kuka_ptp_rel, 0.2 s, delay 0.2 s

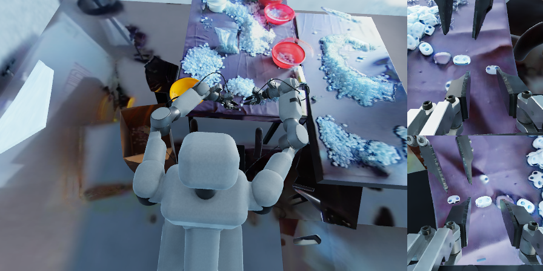R joints 10 58 -29 28 18 -3 -83, 681 -225 42, 15 65 -74, 97 -23 -1, 34. L joints -12 -86 59 -34 -52 8 53, 656 -176 16, 7 -79 -61, -100 -10 0, 28. Camera -180 2 1174, 46 2 -89, 7 -100 1

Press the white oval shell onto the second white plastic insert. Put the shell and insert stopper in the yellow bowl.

R: PTP_REL {A1 0.11, A2 1.54, A3 -0.23, A4 -2.92, A5 -0.23, A6 2.43, A7 -0.33}
L: PTP_REL {A1 -0.04, A2 -0.36, A3 0.17, A4 0.36, A5 0.29, A6 -0.69, A7 1.21}
L: GRIP(28.6)
